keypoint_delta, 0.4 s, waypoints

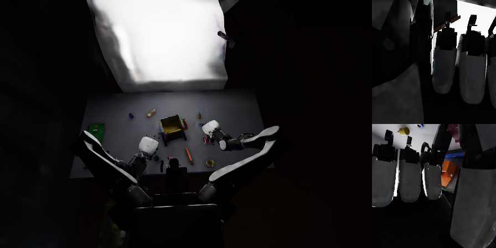R 156 1139 527, -38 92 -14, 32 -1 -95, 16, tips 40 94 69, 41 52 75, 24 76 9, 40 74 -4, 55 73 -17. L -171 1138 464, 54 82 19, 27 -38 88, 15, tips 33 -91 71, 32 -49 73, 19 -71 12, 33 -72 -1, 47 -71 -13. Camera 1194, 1 88 48, 100 -1 0

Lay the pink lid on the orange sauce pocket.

R500500500505500485495500515t500500500m500500500 L475518516511494487530477510t500500500i500500500
